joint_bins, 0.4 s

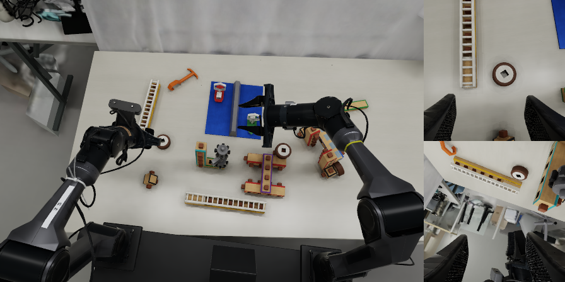R joints 17 100 -71 67 56 55, 347 -24 245, 15 83 -53, -92 -7 -38, 52. L joints -7 70 -43 0 39 -1, 289 266 190, 50 -5 -87, -11 -99 -1, 62. Camera -38 35 950, 39 3 -92, 11 -99 2

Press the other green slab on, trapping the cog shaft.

123 145 103 82 129 143 131 128 128 128 128 128 128 161
